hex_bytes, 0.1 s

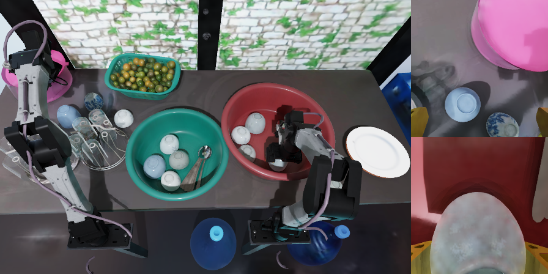R 310 844 399, 3 99 11, 100 -3 -2, 66. L -574 658 604, -58 74 33, 26 -22 94, 93. Camera 891, 2 86 50, 100 -2 0

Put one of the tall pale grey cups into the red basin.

8008007FA8008008008CE800800800800800800002
